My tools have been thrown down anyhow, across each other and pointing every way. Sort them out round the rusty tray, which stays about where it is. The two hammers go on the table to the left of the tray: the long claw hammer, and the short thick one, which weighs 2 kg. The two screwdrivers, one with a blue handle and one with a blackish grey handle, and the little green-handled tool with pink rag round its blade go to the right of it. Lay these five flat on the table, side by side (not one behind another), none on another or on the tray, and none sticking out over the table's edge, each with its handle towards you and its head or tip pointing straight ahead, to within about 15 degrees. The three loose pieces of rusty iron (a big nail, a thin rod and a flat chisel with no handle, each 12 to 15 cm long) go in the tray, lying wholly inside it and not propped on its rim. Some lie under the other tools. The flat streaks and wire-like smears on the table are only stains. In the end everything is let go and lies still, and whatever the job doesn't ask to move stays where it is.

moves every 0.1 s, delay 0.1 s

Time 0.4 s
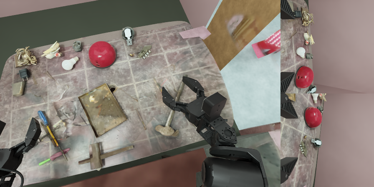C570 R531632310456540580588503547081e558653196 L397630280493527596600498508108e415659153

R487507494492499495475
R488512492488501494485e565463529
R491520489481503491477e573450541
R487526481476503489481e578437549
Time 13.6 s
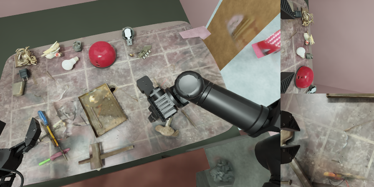C570 R524674285500600500584500554032e583588247 L397630280493527596600498508108e415659153

R522500498
R522499499
R529500498
R536500499
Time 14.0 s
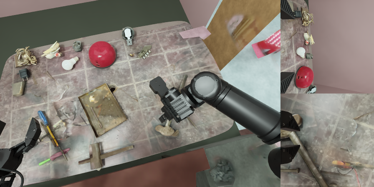C570 R535674285500600500583500555032e590587242 L397630280493527596600498508108e415659153

R522500498
R522500498
R529500498
R536500499
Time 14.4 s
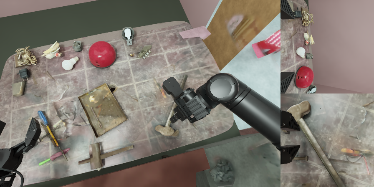C570 R547674284500600500583500555032e595586236 L397630280493527596600498508108e415659153

R522499499
R517505498
R516510498500498500500
R518510498
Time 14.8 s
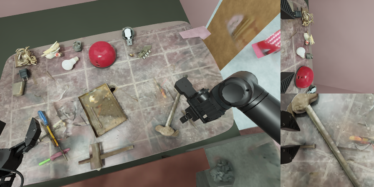C570 R558676284500600500583500555032e599585231 L397630280493527596600498508108e415659153

R512508498
R510506498
R505507499
R501507500
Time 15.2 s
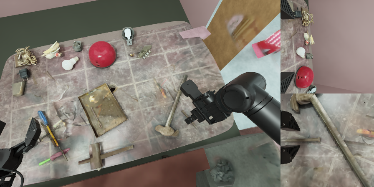C570 R563679284501600500583500556032e600586229 L397630280493527596600498508108e415659153

R499508499
R500508498
R500508498
R500508499
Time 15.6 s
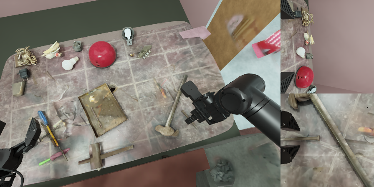C570 R564682284500600500583500556032e601586229 L397630280493527596600498508108e415659153

R499505499
R498502499
R498500499
R498500499
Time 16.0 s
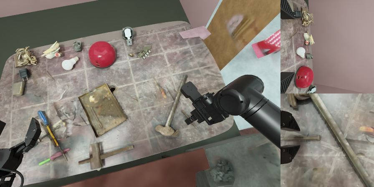C570 R564683284500600500583500556032e600586229 L397630280493527596600498508108e415659153

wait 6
R501507500
R502513500500498500500
R503513499
R501511499
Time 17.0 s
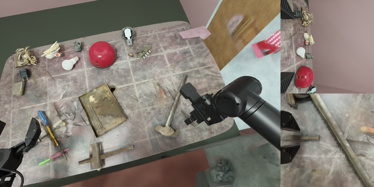C570 R564686284500600500582500557032e600587229 L397630280493527596600498508108e415659153

R501508499
R501507499
R501504500500501500491
R501502500500500500491
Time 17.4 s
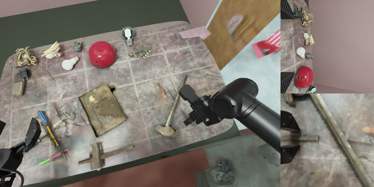C570 R564689284500600500582500557032e600588229 L397630280493527596600498508108e415659153

R502501500500500500469
R502501500500500500473
R502501499500500500484
R502500499500500500489
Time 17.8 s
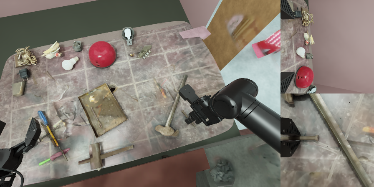C570 R564690284500600500582500557012e600588229 L397630280493527596600498508108e415659153

R502500499500501500489
R501501499500501500489
R500490500
R500480500
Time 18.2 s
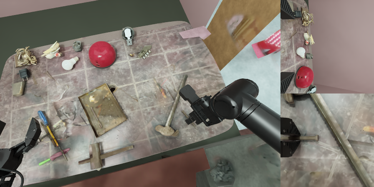C570 R565689283500600500582500557012e600587229 L397630280493527596600498508108e415659153

R500468504
R499461504
R499465505
R499472505
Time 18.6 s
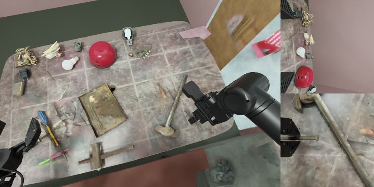C570 R565678283500600499582500557012e601585228 L397630280493527596600498508108e415659153

R500485503
R500494503
R500498502
R500498502
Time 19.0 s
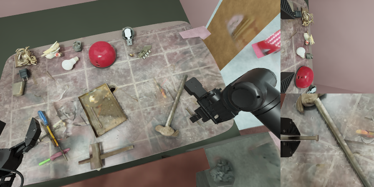C570 R565673283500600500582500557012e601584228 L397630280493527596600498508108e415659153

R499498501
hold
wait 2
R490500502
R479500504
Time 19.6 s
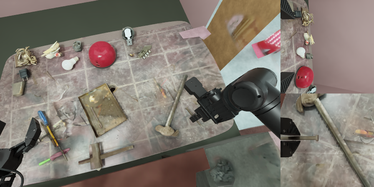C570 R564672284500600500582500557012e601584228 L397630280493527596600498508108e415659153

R469501505
R466501505
R467501504
R467501504499501500490
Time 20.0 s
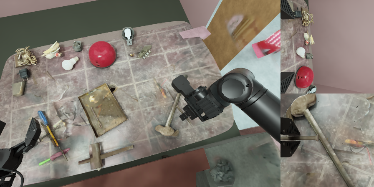C570 R552672286500600501582500557012e596585235 L397630280493527596600498508108e415659153

R465501505
R464501505
R477501503
R477501503
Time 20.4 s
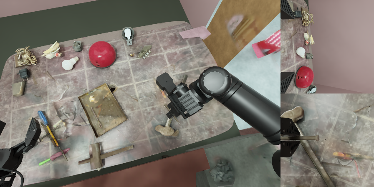C570 R538672287499600500583501556012e589586242 L397630280493527596600498508108e415659153

R470501504500501499490
R463501504
R477501503
R477501503500501500490
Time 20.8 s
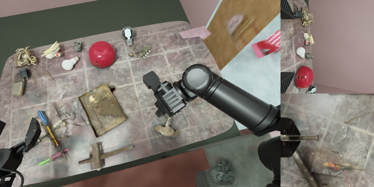C570 R527672289500600500583500555012e583587248 L397630280493527596600498508108e415659153

R470501505
R463501504
R477501503
R477501502
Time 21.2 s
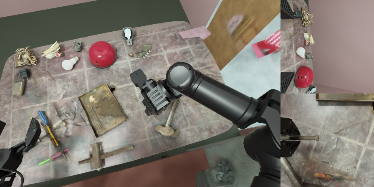C570 R515672291500600500584500554012e575587253 L397630280493527596600498508108e415659153

R471501504
R463500504500501500490
R477500503
R477501503
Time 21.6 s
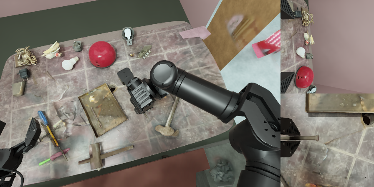C570 R503672293500600500585500553012e566588257 L397630280493527596600498508108e415659153

R470501505
R463501504
R477501503
R477501503
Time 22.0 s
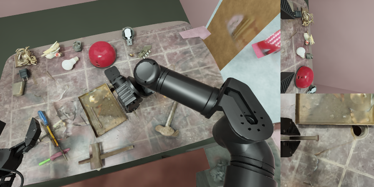C570 R491672294500600500585500553012e556588260 L397630280493527596600498508108e415659153

R470500505500501500490
R463500504
R477501503
R477502503500501499490
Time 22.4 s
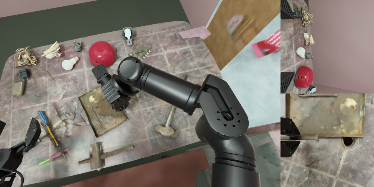C570 R480672296499600500585500553012e545588262 L397630280493527596600498508108e415659153

R470503505
R463503504
R479502502
R489513501
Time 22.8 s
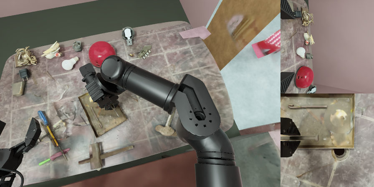C570 R468673298500600500585500552012e533589263 L397630280493527596600498508108e415659153

R493522502500501500490
R492524498
R496515499
R498512499
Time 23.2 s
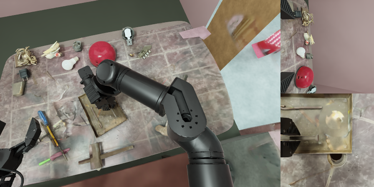C570 R465679299499600501586500551012e528592262 L397630280493527596600498508108e415659153

R500513499
R501514498
R501511498
R501509499
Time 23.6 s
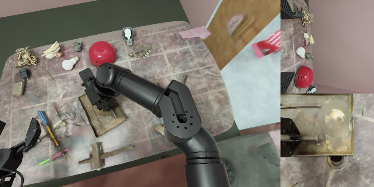C570 R464684299499600500586500551012e526594261 L397630280493527596600498508108e415659153

R500507499
R500507498
R500508498
R501509499
